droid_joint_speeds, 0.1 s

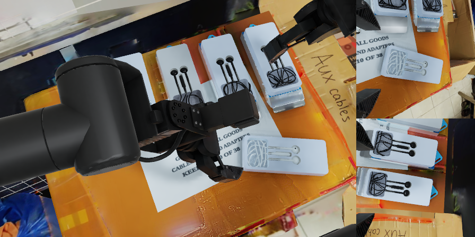R joints 44 -124 -44 -105 -157 52 -46, 446 -258 144, 21 4 -98, 18 -98 0, 99. L joints -88 33 -92 -124 73 51 -11, 306 -100 75, -7 -61 -79, -99 12 -1, 95. Camera 164 54 698, 34 -10 -94, -28 -96 0

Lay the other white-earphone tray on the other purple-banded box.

[-0.16, 0.13, -0.04, -0.09, 0.02, 0.20, 0.01, 0.08, 0.15, -0.32, -0.08, 0.36, -0.66, -0.38, -0.69, 0.12]
